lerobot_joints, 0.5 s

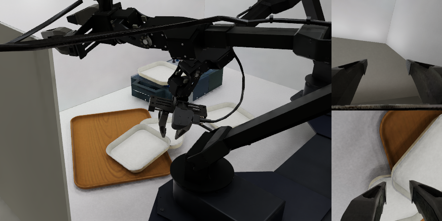R joints 66 32 0 -19 52 -55, 232 137 88, 27 4 -96, 69 69 22, 27. L joints 16 -50 56 -17 -1 6, 302 382 414, 96 27 -8, -28 94 -19, 68. Camera -327 742 604, 61 -64 -48, -72 -69 0
{"right_j1.pos": 65.7, "right_j2.pos": 32.1, "right_j3.pos": 0.0, "right_j4.pos": -19.2, "right_j5.pos": 51.6, "right_j6.pos": -54.8, "right_grip.pos": 40, "left_j1.pos": 15.5, "left_j2.pos": -50.0, "left_j3.pos": 56.0, "left_j4.pos": -17.4, "left_j5.pos": -1.5, "left_j6.pos": 6.4, "left_grip.pos": 100}

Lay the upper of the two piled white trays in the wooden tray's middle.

{"right_j1.pos": 65.0, "right_j2.pos": 34.8, "right_j3.pos": 0.4, "right_j4.pos": -20.2, "right_j5.pos": 49.9, "right_j6.pos": -53.3, "right_grip.pos": 40, "left_j1.pos": 15.5, "left_j2.pos": -50.0, "left_j3.pos": 56.0, "left_j4.pos": -17.4, "left_j5.pos": -1.5, "left_j6.pos": 6.4, "left_grip.pos": 100}
